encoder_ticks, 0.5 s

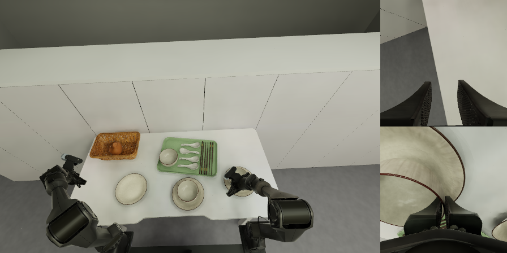R joints 0 80 -21 42 17 -79, 236 -261 67, 34 20 -92, -62 78 -6, 4. L joints 46 80 -56 -2 40 62, 256 548 209, 37 34 -87, -22 -88 -43, 26. Camera -115 -40 987, 65 0 -76, -4 -100 -3
2048,2963,1812,2521,2244,1149,4,2569,2961,1409,2024,2499,2755,26

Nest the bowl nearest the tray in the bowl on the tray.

2109,2869,1717,2274,2391,1455,0,2569,2961,1409,2024,2499,2755,26
